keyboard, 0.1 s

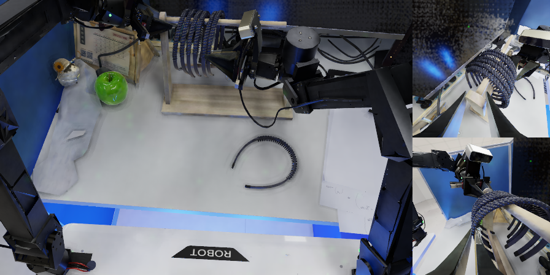R 7 514 513, -97 0 24, 23 21 95, 6. L -95 481 582, 80 50 33, 44 -12 -89, 33. Camera 704, -1 85 52, 100 1 0

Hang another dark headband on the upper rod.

R> d2 z15 L> x9
